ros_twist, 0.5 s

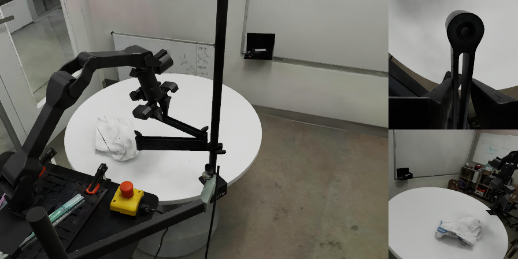R 449 -225 244, 6 -27 -96, 96 -26 13, 15. Camera -356 -614 937, 72 24 -65, 33 -95 1

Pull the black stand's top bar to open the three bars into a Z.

twist: {linear: {x: 0.036, y: 0.023, z: 0.002}, angular: {x: -0.04, y: 0.01, z: -0.01}}
gripper: {position: 0.000}
